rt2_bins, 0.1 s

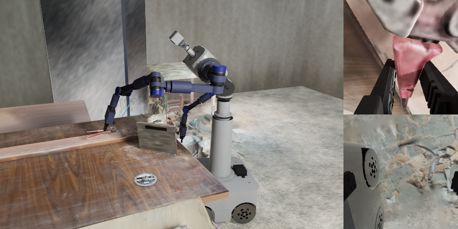R 227 -421 -327, 14 1 -99, -3 -100 -1, 82. L 845 190 66, 37 4 -93, -11 99 0, 19. Base. Camera 617 2144 867, -11 -93 -34, -99 12 0

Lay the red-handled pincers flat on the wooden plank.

0 128 128 128 128 128 128 0 129 128 125 128 128 128 255 128 128 128
